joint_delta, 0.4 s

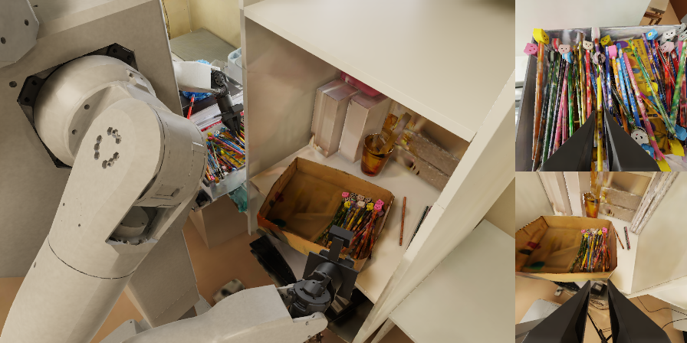R joints 46 2 -34 134 2 -22 44, 287 -379 341, 85 18 -50, 25 -96 9, 26. L joints 35 46 -59 -66 8 -12 67, 556 258 152, -12 -61 -78, -98 20 -1, 15. Camera -124 -527 1053, 48 48 -73, 70 -71 0

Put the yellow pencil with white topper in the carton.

R500500500500500500500502 L500493498512497491499499
